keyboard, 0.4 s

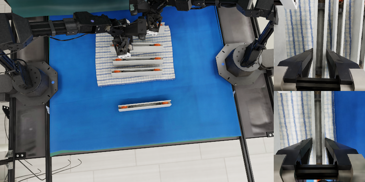R 24 854 483, -39 92 -1, -3 0 100, 21. L -31 850 386, 39 92 2, 3 1 -100, 21. Camera 959, -1 98 21, 100 1 0

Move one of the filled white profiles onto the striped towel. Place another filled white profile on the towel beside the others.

R> d3 f49 w2 x21 L> a4 f48 w2 j1 x21
